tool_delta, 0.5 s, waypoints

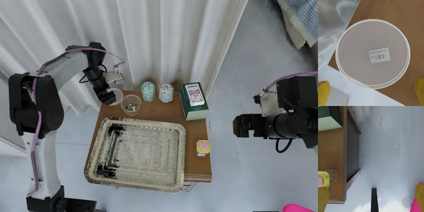R 294 502 240, -1 91 41, 100 1 1, 94. L -234 652 477, 10 99 6, 52 0 -85, 93. Camera 697, 0 85 53, 100 0 0

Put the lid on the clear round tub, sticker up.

R500500500500500500501 L497502522500500500501
